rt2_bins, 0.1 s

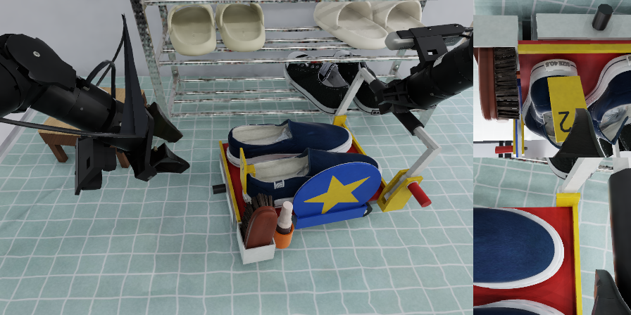R 450 -240 205, 56 10 -82, 19 -98 1, 25. L 341 141 205, 27 -57 -77, 95 27 14, 55. Camera 6 48 538, 69 0 -72, -1 -100 -1

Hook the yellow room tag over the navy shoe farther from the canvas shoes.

0 128 128 128 128 128 128 189 127 140 127 133 121 132 112
